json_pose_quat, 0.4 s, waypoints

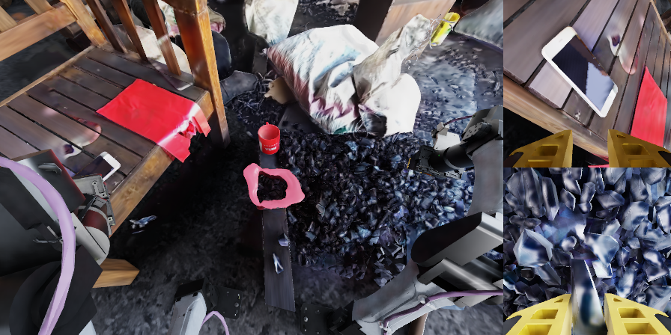R 446 -396 152, 30 -3 -95, -24 -97 -4, 17. L 166 350 402, 42 73 -53, 72 9 69, 20. Camera 102 21 700, 45 14 -88, 16 -98 -7
{"right": {"position": [0.446, -0.396, 0.152], "rotation": [0.002, -0.980, 0.122, -0.154], "gripper": 0.017}, "left": {"position": [0.166, 0.350, 0.402], "rotation": [0.022, -0.473, -0.737, -0.483], "gripper": 0.020}}

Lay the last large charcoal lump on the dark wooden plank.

{"right": {"position": [0.332, -0.292, 0.186], "rotation": [0.018, -0.990, -0.025, -0.140], "gripper": 0.012}, "left": {"position": [0.165, 0.351, 0.402]}}
